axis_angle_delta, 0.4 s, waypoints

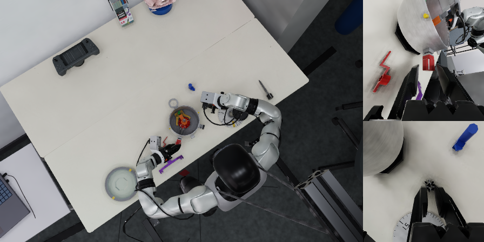R 314 -131 22, 37 34 -87, 69 -72 1, 13. L 234 97 65, 4 -89 -45, -48 -41 78, 35. Camera 76 163 1440, 17 -10 -98, -56 -83 -1

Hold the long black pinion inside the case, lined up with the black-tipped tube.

right position: 0.0 1.4 5.5; rotation: 0.96 -0.14 -0.25 7.8; gripper: 0.0
left position: 0.5 2.3 3.6; rotation: 0.35 -0.74 -0.58 6.1; gripper: 4.2
